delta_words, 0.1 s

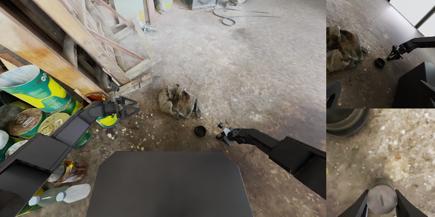R 395 752 213, -24 94 24, 71 0 70, 33. L -132 461 282, 93 26 25, 35 -56 -75, 99. Base. Camera 785, 0 86 50, 100 0 0

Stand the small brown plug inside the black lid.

R up 4 tipaway 0 close 33 L right 0 open 1 B500500500
